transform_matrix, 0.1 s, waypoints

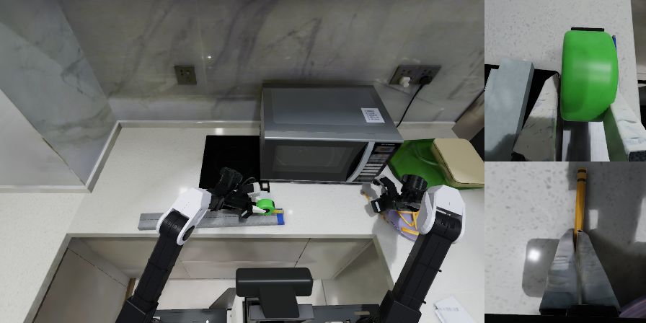R 448 -485 8, 52 19 -83, 35 -94 1, 6. L 396 -20 65, 2 -86 -51, -100 -3 1, 34. Camera -62 58 885, 64 -1 -77, -1 -100 0
right matrix: 0.778 0.354 0.519 0.448 0.300 -0.935 0.187 -0.485 0.552 0.011 -0.834 0.008; gripper: 0.006
left matrix: 0.022 -1.000 0.023 0.396 -0.507 -0.031 -0.862 -0.020 0.862 0.007 -0.507 0.065; gripper: 0.034

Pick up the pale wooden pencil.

right matrix: 0.781 0.356 0.513 0.444 0.301 -0.934 0.190 -0.471 0.547 0.006 -0.837 0.012; gripper: 0.000
left matrix: 0.033 -0.999 0.029 0.396 -0.509 -0.042 -0.860 -0.020 0.860 0.014 -0.509 0.065; gripper: 0.000
